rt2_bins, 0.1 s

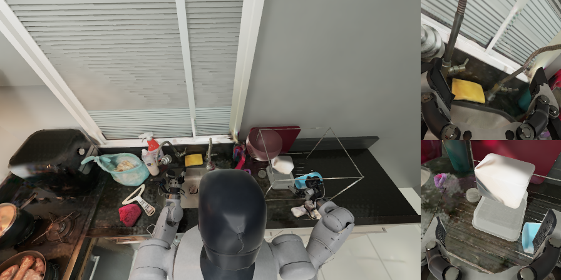R 357 -453 188, 90 35 -27, 37 -93 2, 121. L 465 219 191, 96 -8 28, -23 -79 56, 104. Camera -51 41 1078, 63 -2 -77, -4 -100 -1

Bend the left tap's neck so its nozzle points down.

0 128 128 128 128 128 128 0 130 133 125 124 133 140 33
